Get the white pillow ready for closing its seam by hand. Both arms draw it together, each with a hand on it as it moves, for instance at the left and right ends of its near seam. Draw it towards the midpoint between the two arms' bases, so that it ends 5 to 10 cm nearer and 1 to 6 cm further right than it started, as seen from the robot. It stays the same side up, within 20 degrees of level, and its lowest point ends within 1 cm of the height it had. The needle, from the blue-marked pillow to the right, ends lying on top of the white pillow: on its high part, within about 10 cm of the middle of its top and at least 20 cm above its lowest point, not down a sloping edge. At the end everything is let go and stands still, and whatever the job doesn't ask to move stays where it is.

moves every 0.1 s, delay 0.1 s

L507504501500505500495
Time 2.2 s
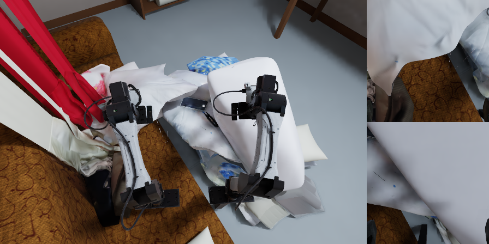C560 R558671361497590543600501505098 L447668355494587549600502509098

L514508502501509500495
L533517505501521499484
L549520508504532498487
L562520509507541497478
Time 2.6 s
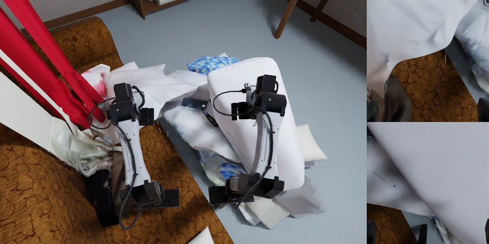C560 R558671361497590543600501505098 L451674355500589545600501499085

L566519510509544496485
L568518512510546496477
L568519513511547495485
L569522514510547495477
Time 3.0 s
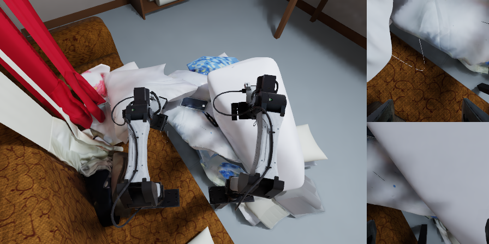C560 R558671361497590543600501505098 L470684358521589541591498458056

L570527515508548495485
L571536518507547495486
L571542520507546494493
L569546521507543493500
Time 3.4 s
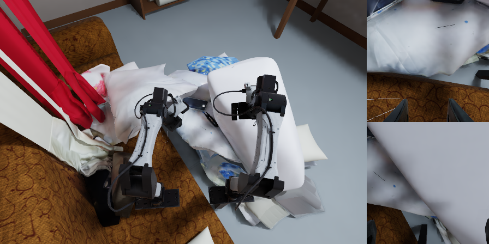C560 R558671361497590543600501505098 L490696363541587529562497422034

L566547523507540493500
L557541520507534493500
L549533518507529493500
L537516515507522493500
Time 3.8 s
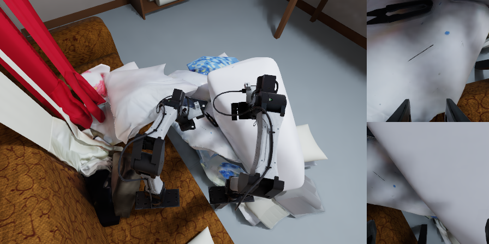C560 R558671361497590543600501505098 L508715369551585512530495405032

L529503514507516493500
L520494509506511494500
L514492504504507495500
L510493501502505495500
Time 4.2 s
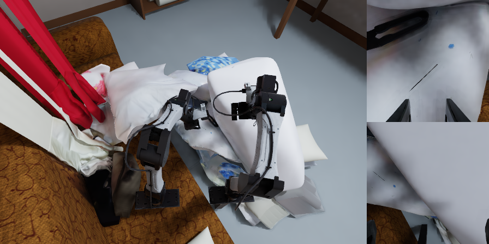C560 R558671361497590543600501505098 L514720373554584509517500401032

L509494500500504496500
L509494499500504496500
L508494499500504496500
L507495498499503497500
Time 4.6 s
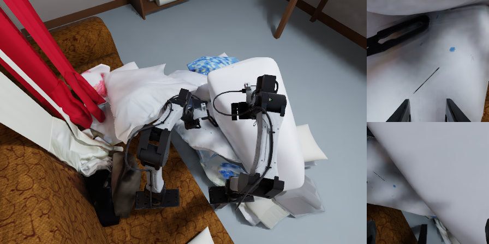C560 R558671361497590543600501505098 L514719373555583509515501401032

L505497498499502498500
L502500497
L500501497
L499502497
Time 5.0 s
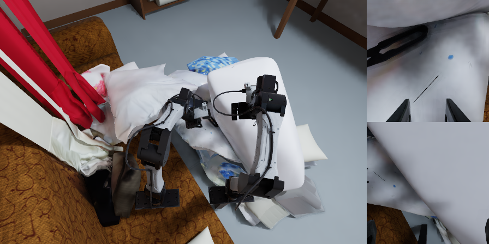C560 R558671361497590543600501505098 L516718373558581509513502401032

L499502498
L499501499
L499501499
hold
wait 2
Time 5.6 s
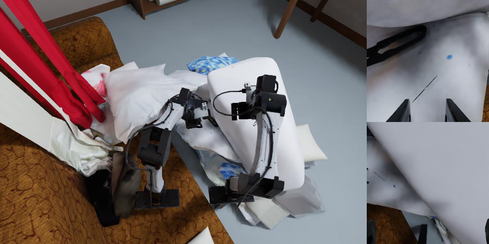C560 R558671361497590543600501505098 L516718373558581508513501401032

hold
L499500500500503502500
L499500500501506504500
L498499500502514508500
L497499499503521511500
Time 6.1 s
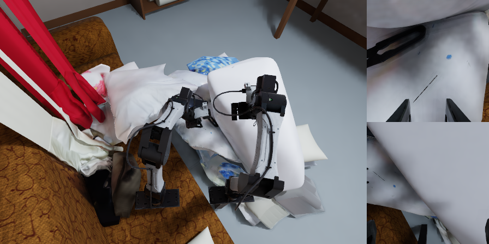C560 R558671361497590543600501505098 L517717374557582506509501400032

L495500498504526515500
L493504495503529518500
L491506492502531519500
L490508491502531520500
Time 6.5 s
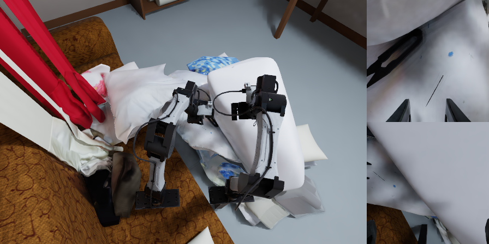C560 R558671361497590543600501505098 L519716377549587498485506401032

L488508490501527519500
L487507490501524517500
L487506491500518514500
L487505492499513511500
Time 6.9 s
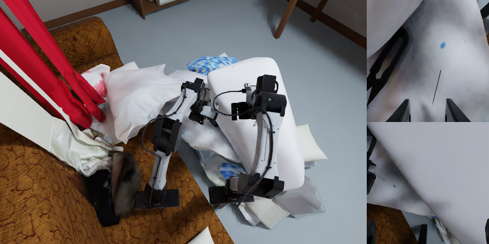C560 R558671361497590543600501505098 L520717377535593491459506409032

L487505493498508509500
L489504494498505507500
L490504495498503506500
L491503495498502505500
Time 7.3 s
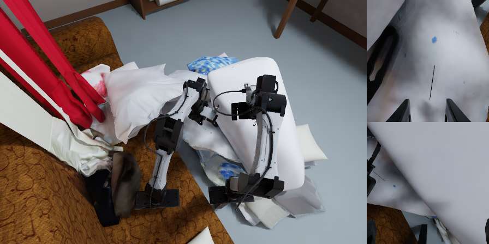C560 R558671361497590543600501505098 L519717376530595488452504412032

L492503496498501505500
L494503497499501504500
L496502498
L498501499
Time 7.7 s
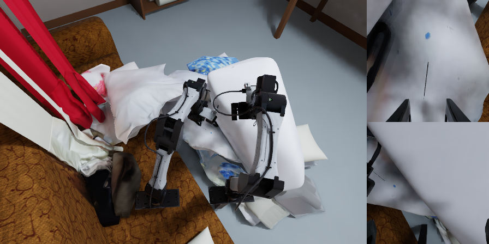C560 R558671361497590543600501505098 L517718375526596487451501413032

hold
hold
hold
hold
L503509499500499499488
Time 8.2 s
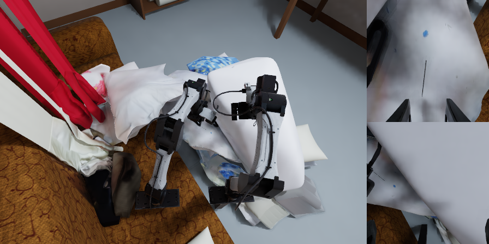C560 R558671361497590543600501505098 L516718375525596486450501413032

L506517499500499499488
L507525500500499499493
L509526503
L509523506502499498500
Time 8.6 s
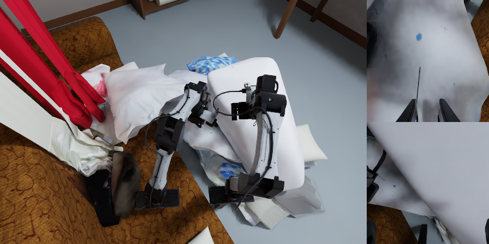C560 R558671361497590543600501505098 L517722373524596484449498414020

L507521507502498498500
L506516507502498498500
L504512505502498498500
L504509504502498498500
